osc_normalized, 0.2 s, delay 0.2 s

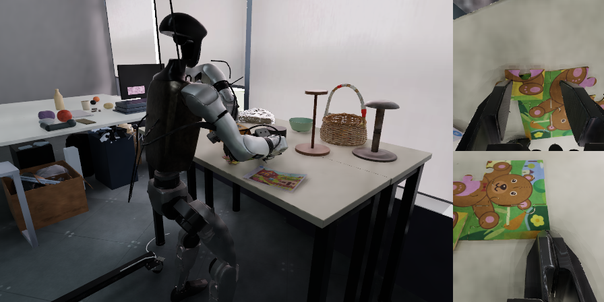R 306 -52 11, 19 82 -54, 98 -20 4, 0. L 198 -8 24, 1 4 -100, 26 96 4, 47. Camera -397 -835 400, 54 77 -33, 82 -58 0

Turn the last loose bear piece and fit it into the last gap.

[0.000, 0.000, 0.000, 0.000, 0.000, 0.000, 1.00, -0.004, -0.003, -0.008, 0.000, 0.000, 0.000, -0.14]
